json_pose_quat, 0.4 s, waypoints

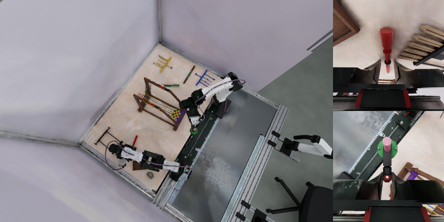R 102 -22 160, -45 54 -71, 78 63 -1, 25. L 388 383 13, -1 -1 -100, 98 22 -1, 39. Camera 128 300 1298, 15 -24 -96, -84 -54 1
{"right": {"position": [0.102, -0.022, 0.160], "rotation": [0.348, -0.400, -0.833, -0.160], "gripper": 0.025}, "left": {"position": [0.388, 0.383, 0.013], "rotation": [0.000, -0.625, -0.780, 0.006], "gripper": 0.039}}

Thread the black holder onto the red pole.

{"right": {"position": [0.102, -0.023, 0.160], "rotation": [0.347, -0.400, -0.833, -0.159], "gripper": 0.000}, "left": {"position": [0.387, 0.384, 0.016], "rotation": [-0.002, -0.619, -0.786, 0.003], "gripper": 0.000}}
